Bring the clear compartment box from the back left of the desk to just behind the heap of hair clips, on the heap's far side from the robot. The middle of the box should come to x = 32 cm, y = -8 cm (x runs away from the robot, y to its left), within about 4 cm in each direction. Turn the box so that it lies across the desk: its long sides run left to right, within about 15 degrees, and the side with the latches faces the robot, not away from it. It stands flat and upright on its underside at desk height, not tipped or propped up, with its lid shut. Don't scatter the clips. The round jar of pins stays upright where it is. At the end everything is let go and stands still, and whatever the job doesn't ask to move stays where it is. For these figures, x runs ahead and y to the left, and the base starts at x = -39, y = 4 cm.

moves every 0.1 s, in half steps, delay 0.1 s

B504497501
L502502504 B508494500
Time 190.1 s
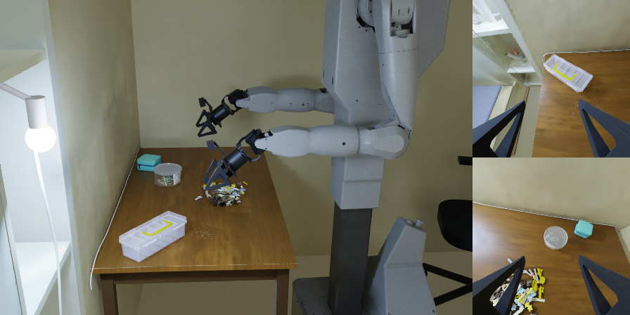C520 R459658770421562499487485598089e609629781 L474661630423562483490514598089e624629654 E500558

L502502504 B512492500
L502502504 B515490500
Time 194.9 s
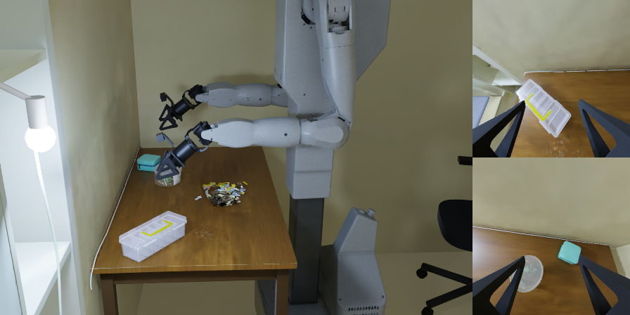C520 R415658794421562499487485598089e566629805 L432664655426566486495515599089e580629675 E500558

L501520424480518474500
L501520432481520472500
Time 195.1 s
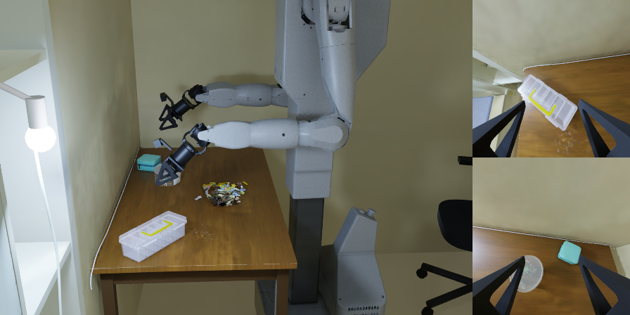C520 R415658794421562499487485598089e566629805 L433667650432573487503520598089e578627666 E500558

L504524442483522472500
L504524440483520472500
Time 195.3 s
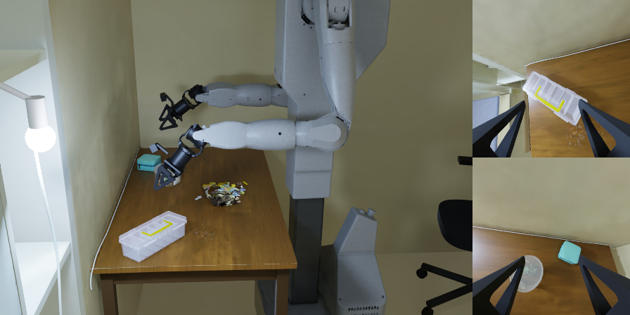C520 R415658794421562499487485598089e566629805 L433670646439578489513524596089e575625656 E500558

L503522432481518472500
L500520434481518472500
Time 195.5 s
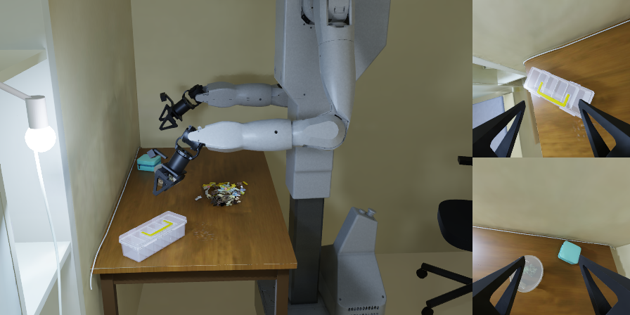C520 R416658794421562499487485598089e566629805 L434674641446584489523527593089e572622647 E500558

L498518436483520472500
L500522436483518472500
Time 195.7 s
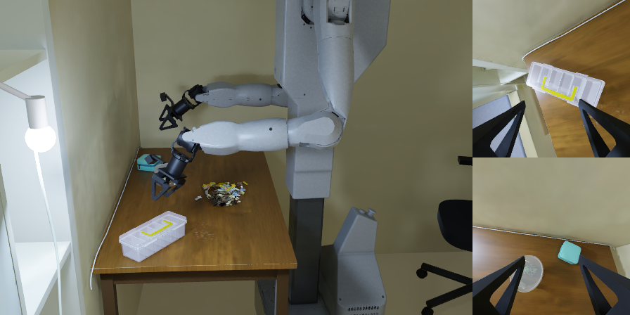C520 R416658794421562499487485598089e566629805 L435676635454588487533531589089e568619640 E500558

L502530454485518470500
L504530458487520471500
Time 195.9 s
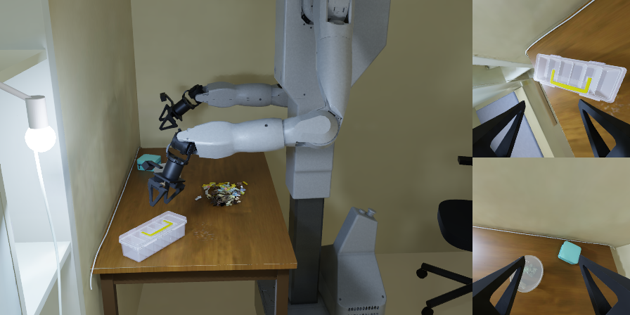C520 R415658794421562498487485598089e566629805 L435679630462591485542531585089e564617638 E500558

L500520436482518474500
L496508421480516478500
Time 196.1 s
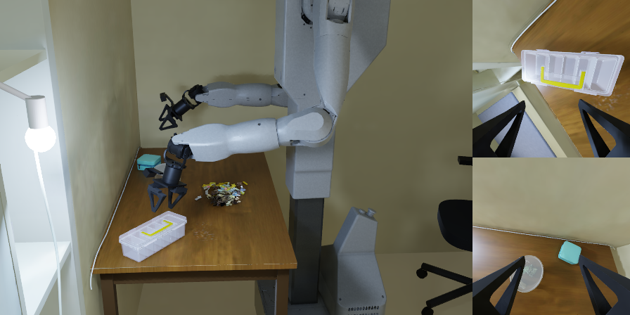C520 R415658794421562498487485598089e566629805 L437685630472595485552528581089e560614635 E500558

L492502435484514480500e456474476
L494504457490512483500e465486493
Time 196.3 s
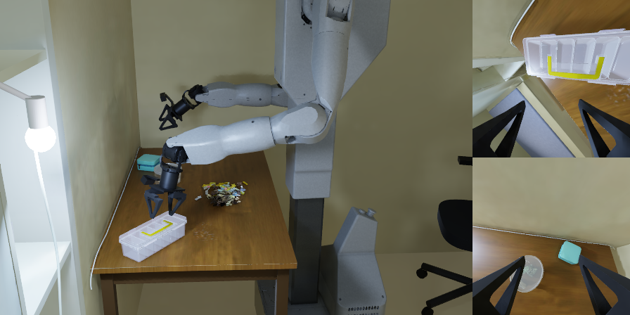C520 R415658794421562498487485598089e566629805 L438686621479596479559529575089e555610630 E500558

L492504479495506493500
L498510498499506492500
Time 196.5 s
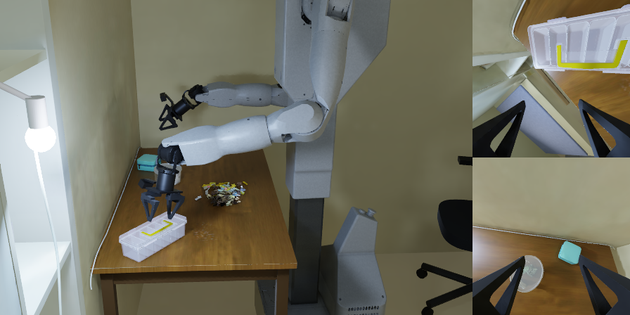C520 R415658794421562498487485598089e566629805 L437685616483595476562530572089e553608629 E500558

L501510492497506492500
L500508484495506491500
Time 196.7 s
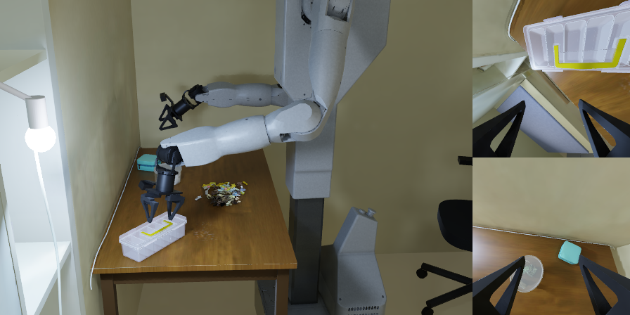C520 R415658794421562498487485598089e566629805 L438688617486596477566527570089e551608629 E500558

L494502481495506493500e485502511
L494500483497506494500e485504515
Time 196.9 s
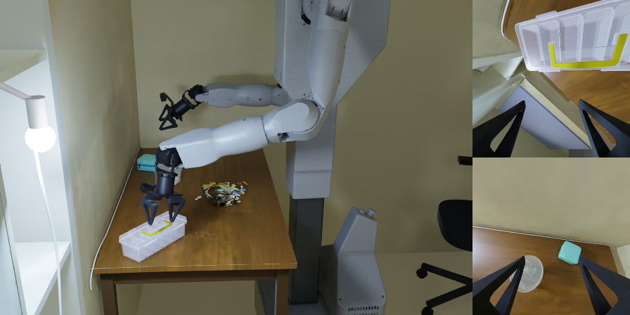C520 R415658794421562498487485598089e566629805 L438689616487596475567527569089e550608629 E500558

L497506486497504494500
L500510502499506492500
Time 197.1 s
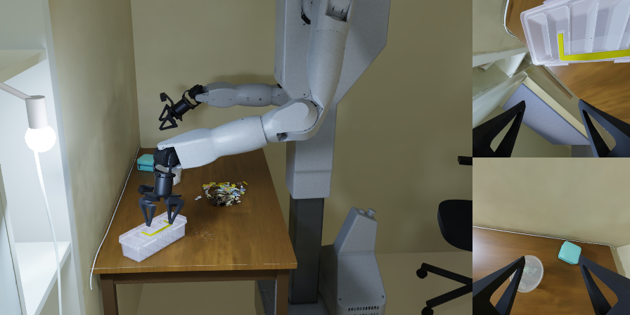C520 R415658794421562498487485598089e566629805 L438688612489596473569527567089e549608629 E500558

L498506504
L494498501
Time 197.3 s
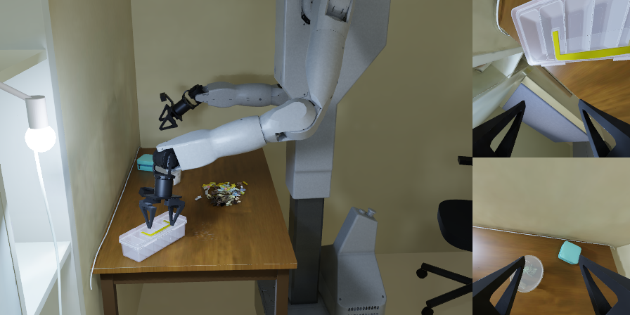C520 R415658794421562498487485598089e566629805 L439690612492596473571525566089e548607629 E500558

L494496499
L496498500
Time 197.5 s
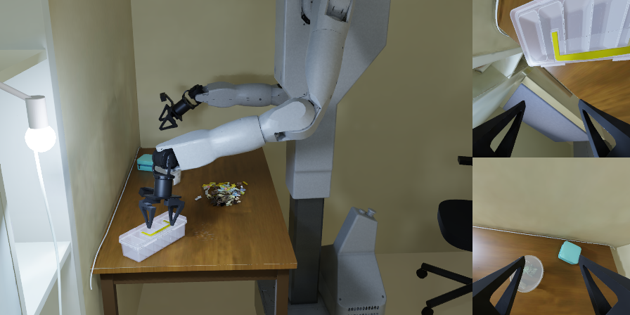C520 R415658794421562498487485598089e566629805 L438690612492596473571525566089e547607629 E500558

L496498502e501506508
hold
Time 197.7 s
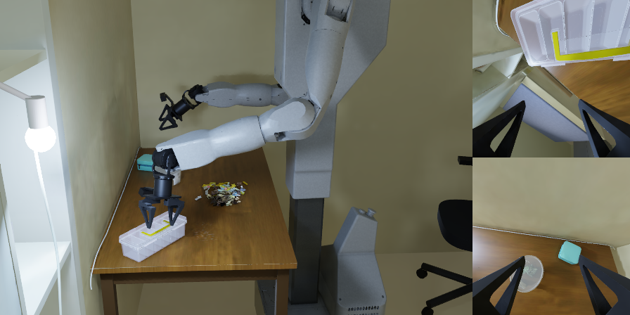C520 R415658794421562498487485598089e566629805 L438689612491596472571525565089e547607630 E500558

L500502504
L504504504
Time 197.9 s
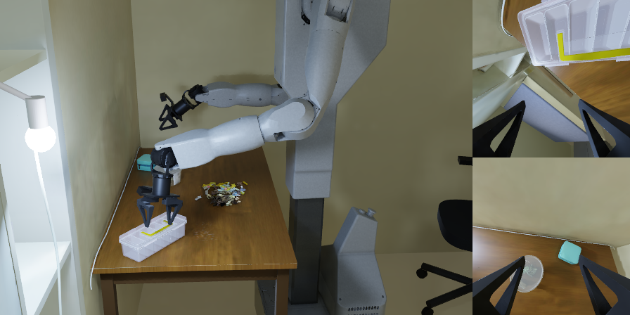C520 R415658794421562498487485598089e566629805 L437688612491596473571526566089e547607630 E500558

hold
hold
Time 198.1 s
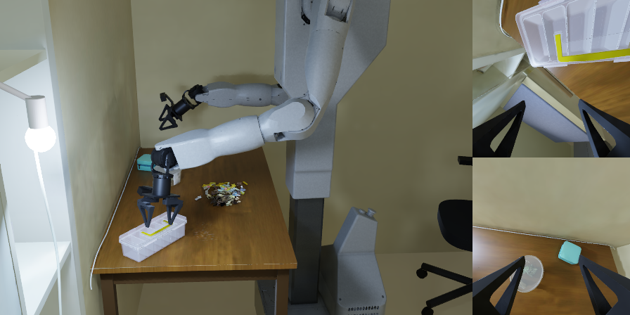C520 R415658794421562498487485598089e566629805 L437689612491596473571525566089e547608630 E500558

hold
L504528502
L503554506
L505572511
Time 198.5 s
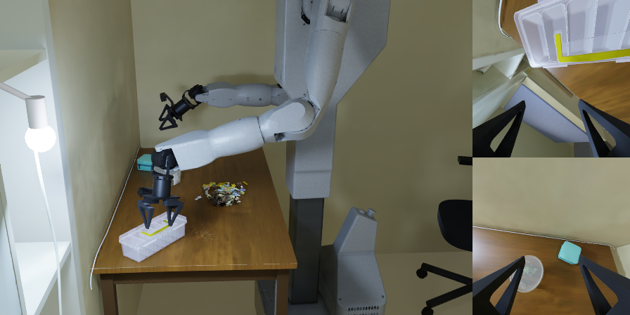C520 R415658794421562498487485598089e566629805 L437693611490596472571526565089e546609633 E500558

L506572519
L494566518e476520556
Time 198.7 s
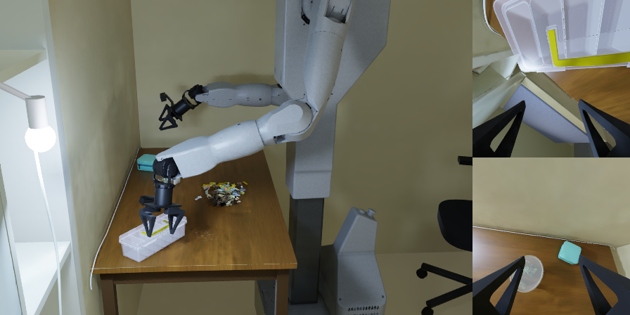C520 R415658794421562498487485598089e566629805 L439701613491596472572525565089e545611637 E500558

L487564515e464516559
L474542520
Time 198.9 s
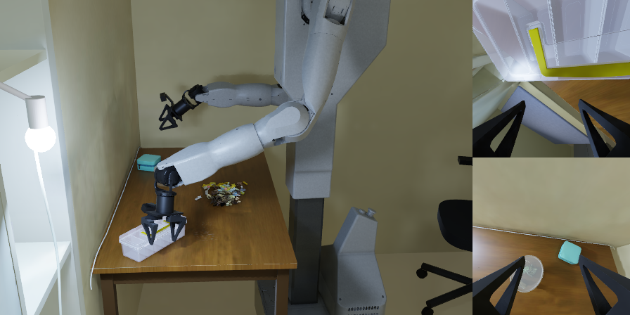C520 R415658794421562498487485598089e566629805 L439706613492596472571525565089e543612640 E500558

L467518529
L451498525502510502500
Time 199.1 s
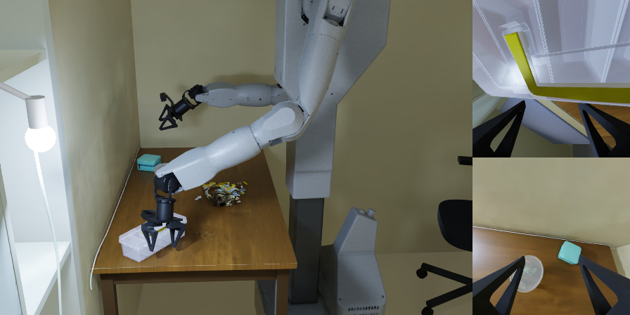C520 R415658794421562498487485598089e566629805 L438711615493596473571524566089e540613645 E500558

L442490522500520504500
L433490528500530504500
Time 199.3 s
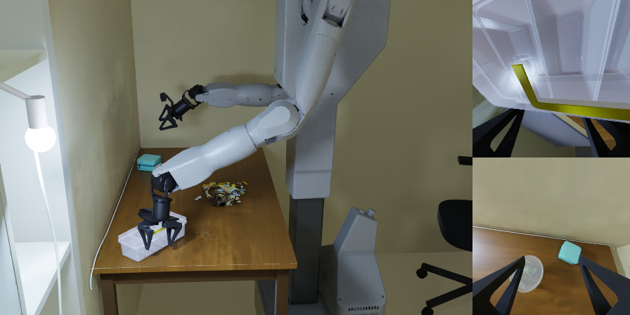C520 R415658794421562498487485598089e566629805 L434711618491596474574524563089e536612647 E500558

L430492537500534502500
L444492535500524500500
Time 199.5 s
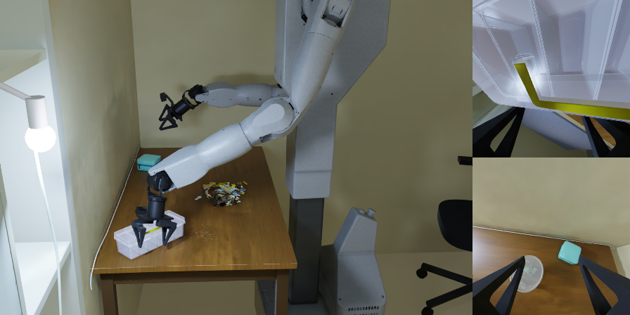C520 R415658794421562498487485598089e566629805 L428711620487596474581525554089e532611648 E500558

L444492541500524502500
L441494547500530502500
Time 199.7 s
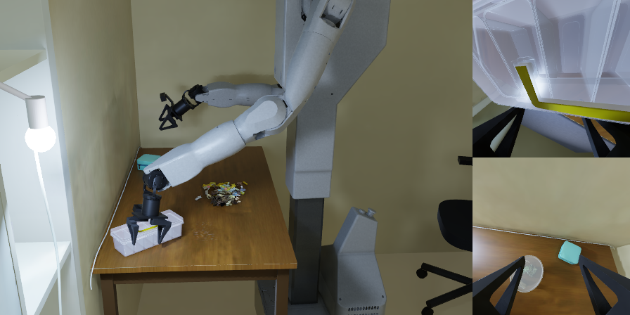C520 R415658794421562498487485598089e566629805 L423711623485596475585525546089e527609651 E500558

L450496543502526500500
L451492551502524500500
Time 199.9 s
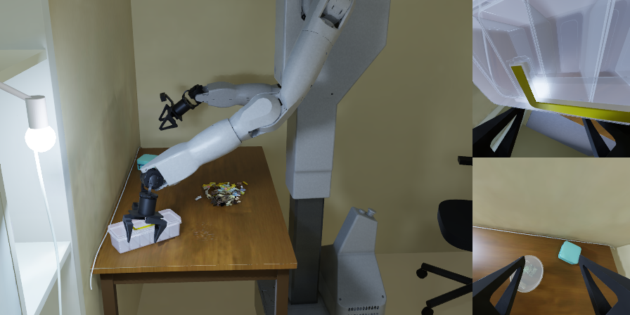C520 R415658794421562498487485598089e566629805 L417711628483596478590525536089e523607654 E500558

L448492557500526500500
L450494559500526502500
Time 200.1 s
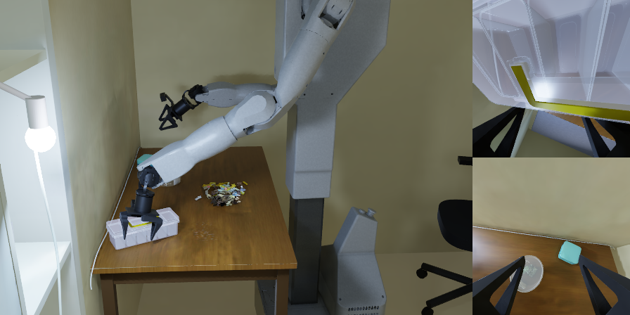C520 R415658794421562498487485598089e566629805 L415711631481596479592525530089e520606656 E500558

L451494570502526502500
L455494572502526502500
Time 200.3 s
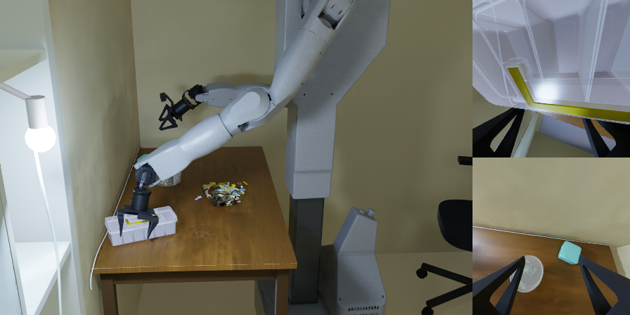C520 R415658794421562498487485598089e566629805 L410711637479596480595525521089e516604659 E500558

L459496572502526500500
L460494577502526500500
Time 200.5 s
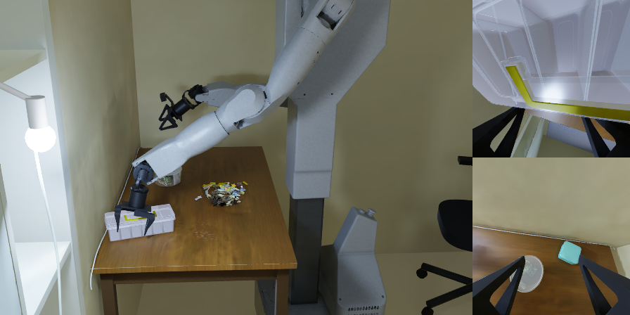C520 R415658794421562498487485598089e566629805 L407711643477596483596525512089e512603663 E500558

L462492579500526500500
L464492579500524502500
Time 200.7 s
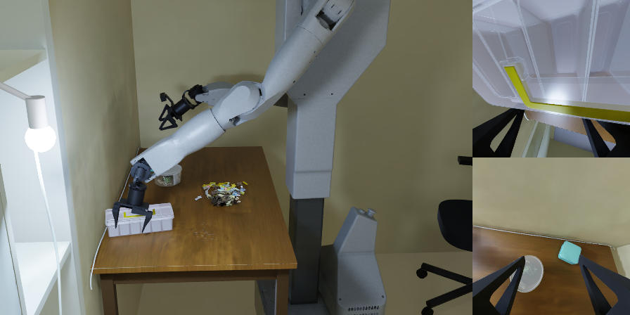C520 R415658794421562498487485598089e566629805 L403711652476596485597524501089e508601669 E500558

L470494581502526500500
L474494582502526500500
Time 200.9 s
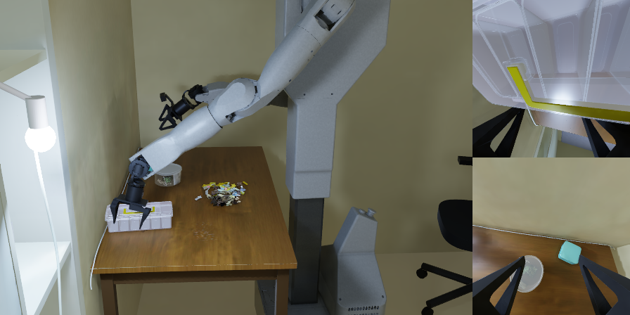C520 R415658794421562498487485598089e566629805 L401711657475596487597524495089e506599672 E500558

L476494580500526502500
L480494580500528502500
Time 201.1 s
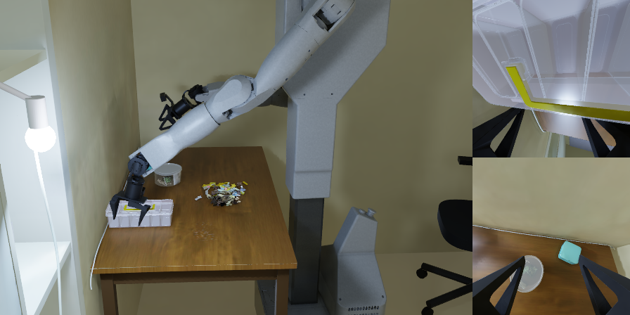C520 R415658794421562498487485598089e566629805 L399711667474596490596524484089e504598677 E500558

L482496581502528500500
L485496573502526500500
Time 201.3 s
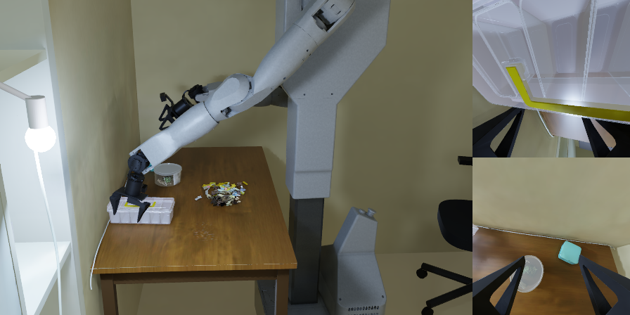C520 R415658794421562498487485598089e566629805 L398711672473596492594525477089e503597680 E500558

L486492577500528500500e486488541
L486492585502532502500
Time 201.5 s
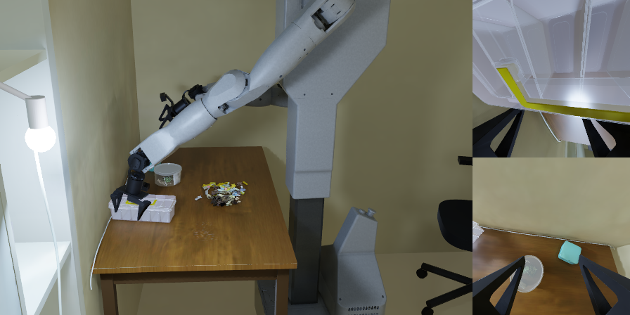C520 R415658794421562498487485598089e566629805 L397711678473596494592524468089e501595685 E500558

L491494569502526500500
L498496566500528500500
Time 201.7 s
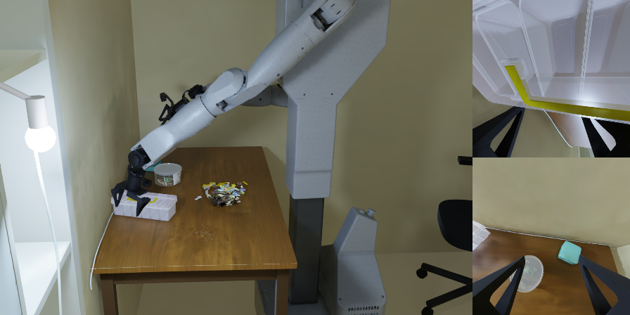C520 R415658794421562498487485598089e566629805 L396711686472596498588525459089e500594688 E500558

L497494572500532500500
L497496556500526502500
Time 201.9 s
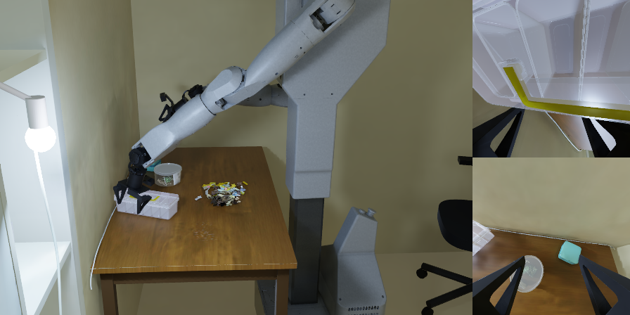C520 R415658794421562498487485598089e566629805 L396711692472596501583525450089e500594691 E500558

L504498561500528500500
L507498571500534500500
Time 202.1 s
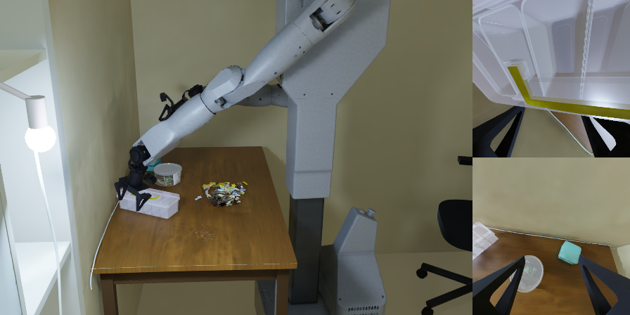C520 R415658794421562498487485598089e566629805 L396710699472596503576525440089e500594693 E500558

L507500549502524500500
L513504548502524500500
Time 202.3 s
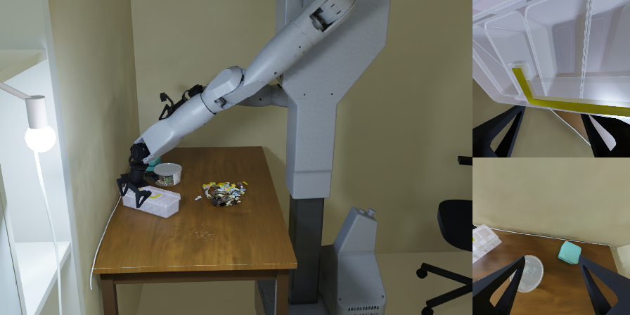C520 R415658794421562498487485598089e566629805 L396709705472596506571525434089e500595693 E500558

L519504556500534500500e510512499
L526504567500542500500
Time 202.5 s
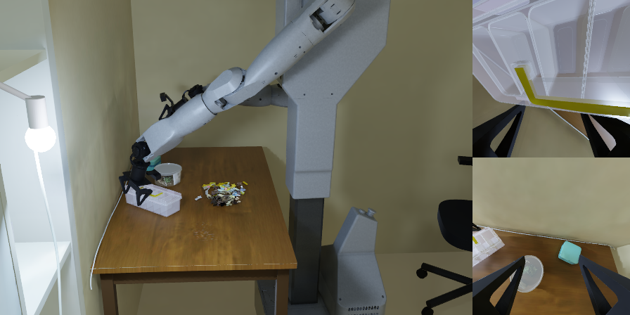C520 R415658794421562498487485598089e566629805 L397709712473596510561525425089e502596693 E500558

L532508565500540498500
L538510564500540498500
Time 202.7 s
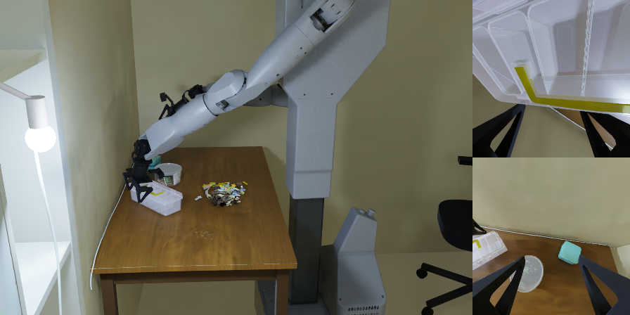C520 R415658794421562498487485598089e566629805 L399709717474596513553525419089e503597693 E500558

L537506554500540498500
L541504554500540500500
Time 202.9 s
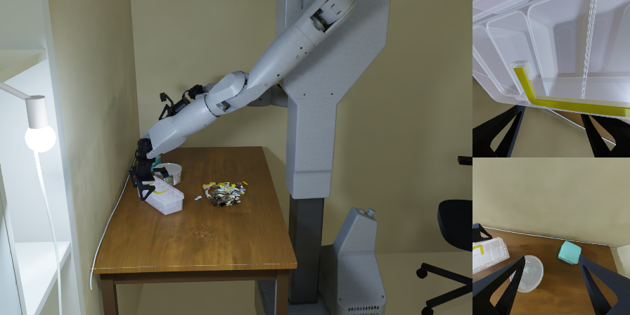C520 R415658794421562498487485598089e566629805 L402709725476596517541525412089e504599692 E500558

L545506551500540500500
L545508537500536500500e508508463
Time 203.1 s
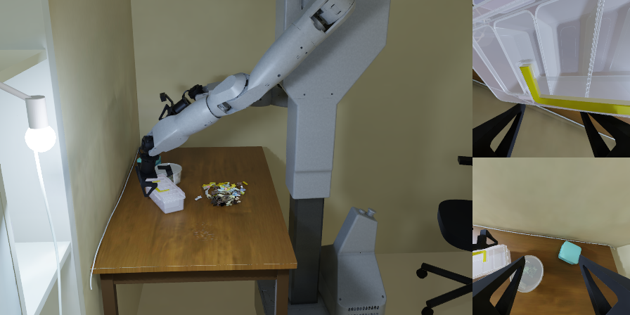C520 R415658794421562498487485598089e566629805 L406709733479596520527526407089e506600691 E500558

L540508522498530498500e501502466
L529502513498524498500
